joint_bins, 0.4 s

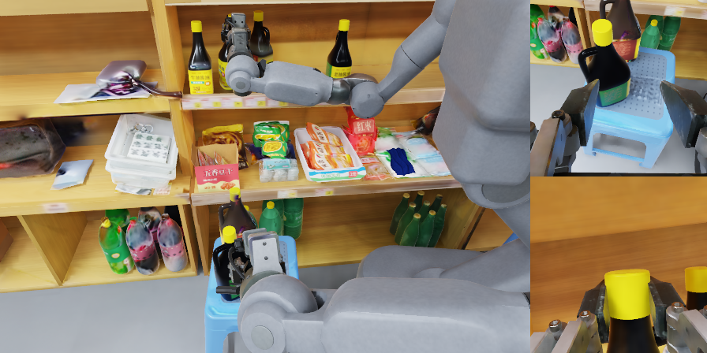R joints -24 82 23 66 -5 -8 78, 627 -500 587, 24 -93 27, -97 -25 0, 31. L joints 25 -24 24 -82 -41 -2 57, 474 249 306, 23 -77 -59, -96 -29 0, 51. Camera 397 704 870, 8 -79 -61, -99 -10 -1

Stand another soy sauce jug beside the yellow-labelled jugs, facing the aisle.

89 113 129 187 145 118 90 0 128 128 128 128 128 128 128 151
